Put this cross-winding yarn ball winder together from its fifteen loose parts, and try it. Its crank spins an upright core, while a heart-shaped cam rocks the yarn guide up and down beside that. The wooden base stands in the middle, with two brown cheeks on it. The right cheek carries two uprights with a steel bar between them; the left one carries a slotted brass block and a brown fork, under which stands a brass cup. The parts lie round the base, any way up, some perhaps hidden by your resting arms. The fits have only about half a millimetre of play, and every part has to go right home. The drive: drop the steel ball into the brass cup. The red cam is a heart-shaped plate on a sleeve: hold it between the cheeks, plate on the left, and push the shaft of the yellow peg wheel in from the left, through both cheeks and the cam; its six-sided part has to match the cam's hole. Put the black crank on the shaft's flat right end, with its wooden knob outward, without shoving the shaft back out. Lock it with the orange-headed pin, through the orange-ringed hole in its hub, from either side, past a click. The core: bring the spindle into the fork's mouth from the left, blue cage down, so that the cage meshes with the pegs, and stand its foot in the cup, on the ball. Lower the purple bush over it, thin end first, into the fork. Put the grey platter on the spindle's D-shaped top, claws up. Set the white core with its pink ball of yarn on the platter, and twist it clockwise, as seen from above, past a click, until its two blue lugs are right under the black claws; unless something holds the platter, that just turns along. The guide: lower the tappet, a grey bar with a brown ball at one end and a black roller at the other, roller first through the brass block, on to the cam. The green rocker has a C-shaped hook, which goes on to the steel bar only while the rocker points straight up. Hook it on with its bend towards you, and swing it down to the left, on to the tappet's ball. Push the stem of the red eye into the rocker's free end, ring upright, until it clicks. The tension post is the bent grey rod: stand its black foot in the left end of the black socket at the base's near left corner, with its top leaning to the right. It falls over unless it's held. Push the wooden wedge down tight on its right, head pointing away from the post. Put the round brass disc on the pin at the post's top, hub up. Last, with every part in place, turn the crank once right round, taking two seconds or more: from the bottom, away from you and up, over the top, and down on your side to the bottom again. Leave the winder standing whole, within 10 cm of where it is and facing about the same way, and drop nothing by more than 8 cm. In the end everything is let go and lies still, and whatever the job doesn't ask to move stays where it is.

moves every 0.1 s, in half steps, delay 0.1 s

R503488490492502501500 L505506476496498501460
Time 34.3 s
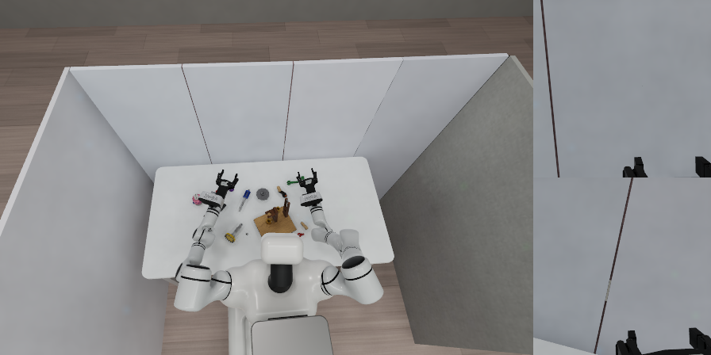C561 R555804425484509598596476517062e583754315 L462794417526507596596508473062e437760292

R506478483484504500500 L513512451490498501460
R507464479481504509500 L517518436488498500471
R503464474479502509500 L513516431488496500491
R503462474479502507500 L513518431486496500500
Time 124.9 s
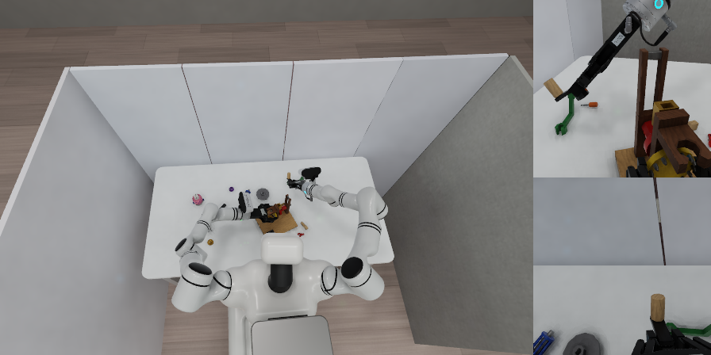C561 R538812415461572557592527528021e595713340 L516819375583551524527500404055e436752312

R532482504486530516490
R530484502486530516490
R527490496486530514490
R525494491484528514490
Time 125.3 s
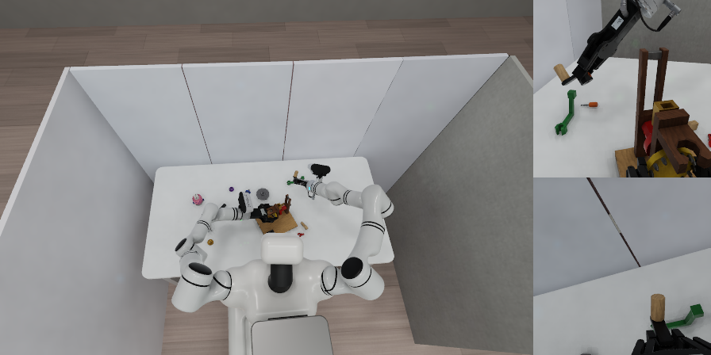C561 R545809416466574558591541502021e597708340 L516819375583551524527500404055e436752312

R522500485482528516490
R520500485482528516490
R513504476480526515490
R511506475479526517490
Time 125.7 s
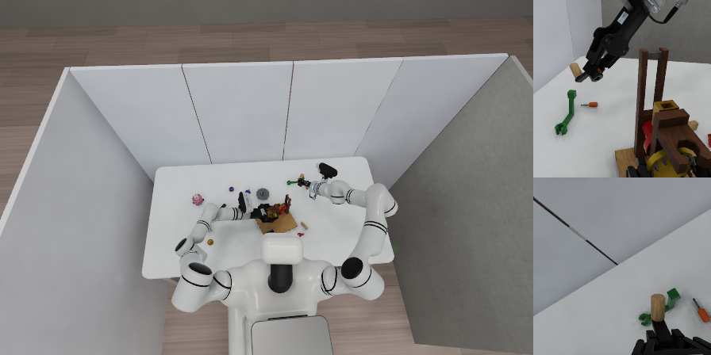C561 R550810412469578554584550477021e599705339 L516819375583551524527500404055e436752312

R506508471479524517490
R502510468477524519490
R495514463477522519490
R491516464477522521490
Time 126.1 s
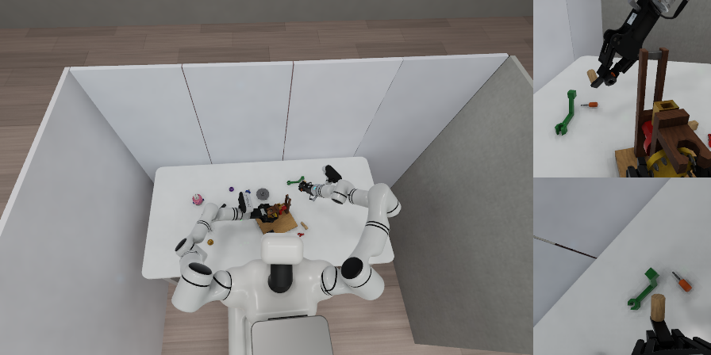C561 R550812405467582546570554454021e601705338 L516819375583551524527500404055e436752312

R483520459475520521490e534548472
R481520463477522523490e532556470
R483510479486514516490
R488510484488510511490
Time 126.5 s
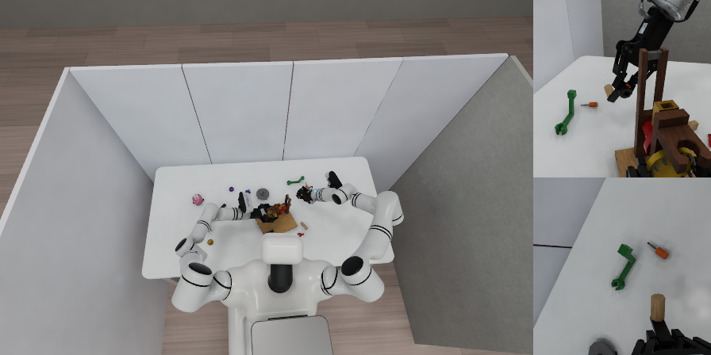C561 R548816397461584538555554436021e606712334 L516819375583551524527500404055e436752312

R484510484488510513490
R485514478488508513490e508532483
R488510484491508509490
R491504493493506507490
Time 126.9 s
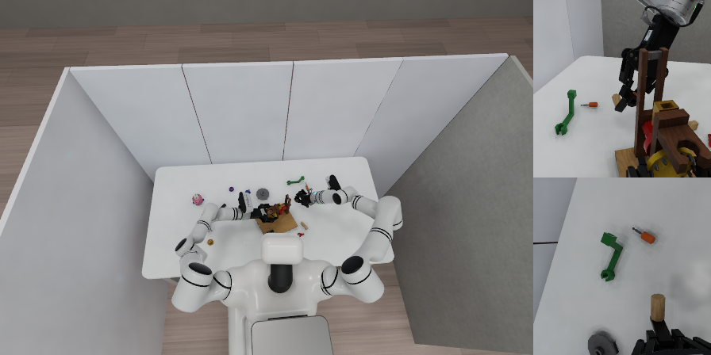C561 R545818393456584533546553429021e607716332 L516819375583551524527500404055e436752312

R493502495495504505490
R493506493495506505490
R489506488493504507490
R489506488493504507490
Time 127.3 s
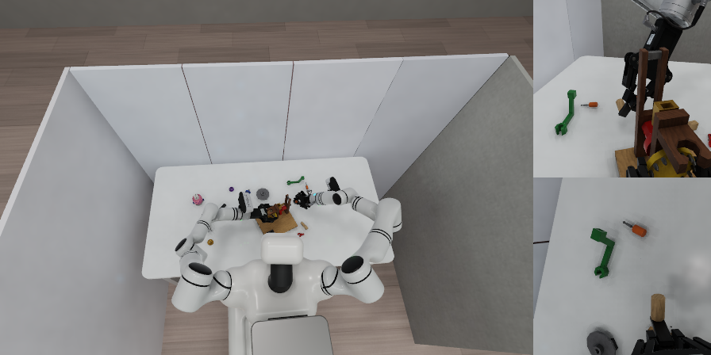C561 R543820391453583531541551425022e608719331 L516819375583551524527500404055e436752312

R495504493495506505490
R496502497
R496500499
R496498501
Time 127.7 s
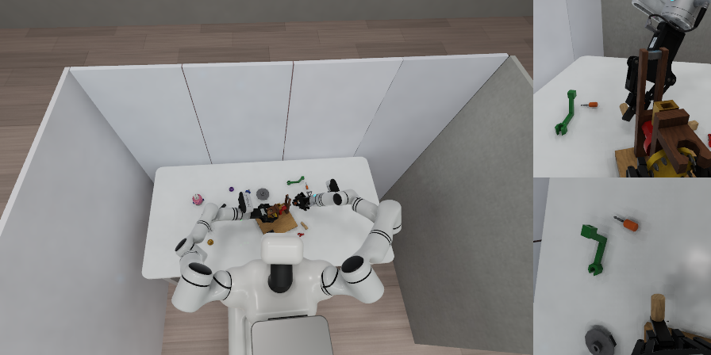C561 R543820390453583530539550423022e608720330 L516819375583551524527500404055e436752312

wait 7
R492500497
R487500492
R485500490
R491500493
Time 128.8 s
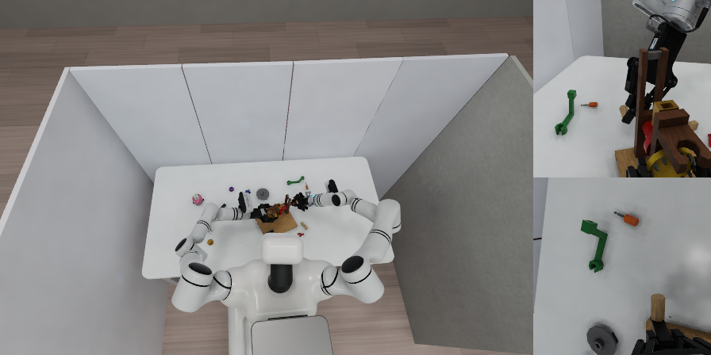C561 R540820389452582530537550422022e608720331 L516819375583551524527500404055e436752312

R493500495
R489500494
R485500492
R481498489
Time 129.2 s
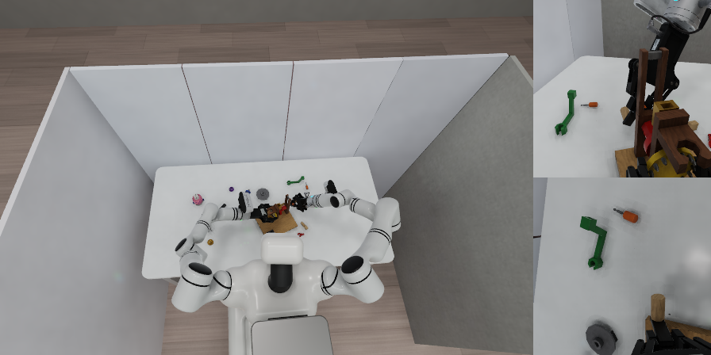C561 R540820389453583531538550422022e607718332 L516819375583551524527500404055e436752312

R476498487
R472498484e496508499
R472498484e499512496
R472498484
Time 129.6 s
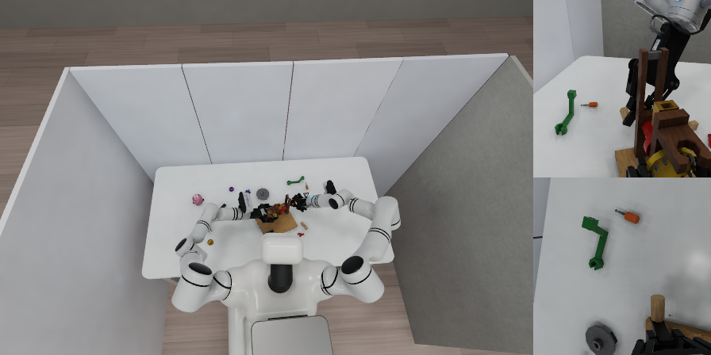C561 R540820389455583532538551423022e606718332 L516819375583551524527500404055e436752312

R474498484
R476498485
R476500487
R491500495
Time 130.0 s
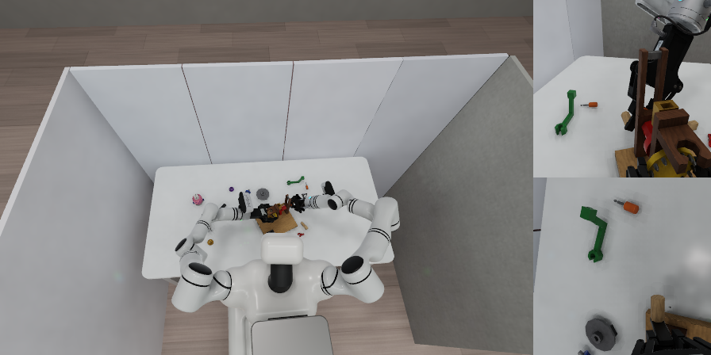C561 R537820387453583531538551423022e606718332 L516819375583551523527501404055e436752312

R493500495
R493500495
R493500495
R493500495
R493500495
R493500495
R493500495
R493500495
R493500495
R495500495
R495500495500500498490
R494500497
R496500497e501506496
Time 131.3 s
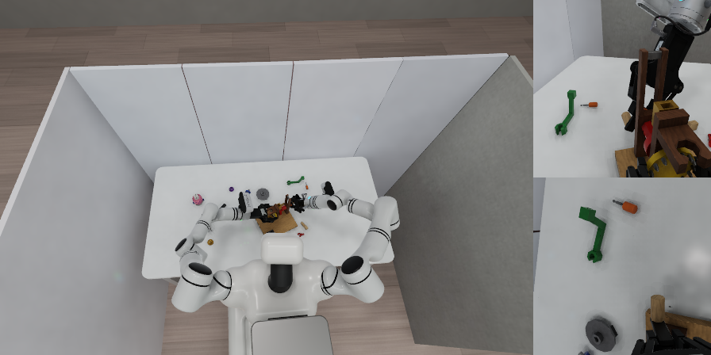C561 R537820387454583531538550422022e606718332 L516819375583551523527501404055e436752312

R498500498502500498490e505510493
R500500500
hold
R502500500500502498490
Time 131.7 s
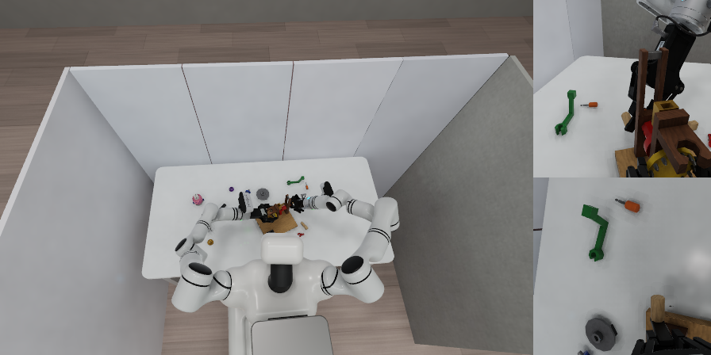C561 R536820387454583532538551423022e606719332 L516819375583551523527501404055e436752312

hold
R502500500
R504500501502500498490e505510493
R504500503e505512493
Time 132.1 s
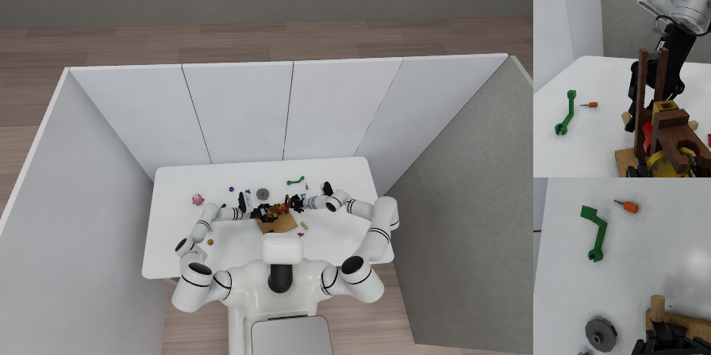C561 R536820387455583532538551423022e606718332 L516819375583551523527501404055e436752312

R504500503500504498490
R504500503
R502500500
R500502500
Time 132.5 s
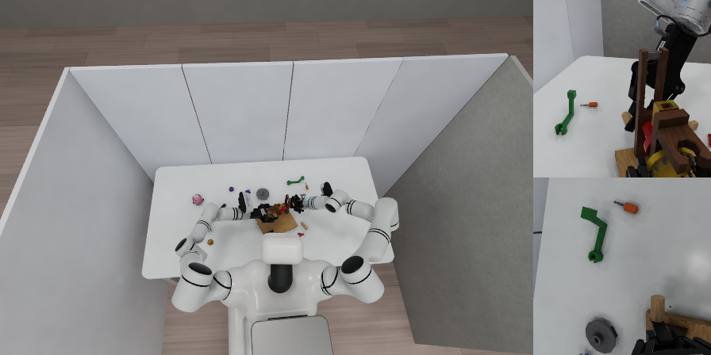C561 R536820387456584533538551423022e606719332 L516819375583551523527501404055e436752312

R496500499
R494500497
R494500497
R494500497
